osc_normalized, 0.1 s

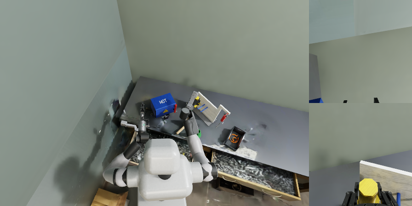R 637 -353 182, 74 -59 -33, -62 -78 -1, 35. L 524 116 301, 100 -4 8, -8 -15 98, 57. Camera -161 42 1340, 56 -2 -83, -6 -100 -2

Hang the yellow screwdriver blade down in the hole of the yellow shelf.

[0.000, -0.001, -0.013, 0.000, 0.000, 0.000, 1.00, 0.000, 0.000, 0.000, 0.000, 0.000, 0.000, -0.66]
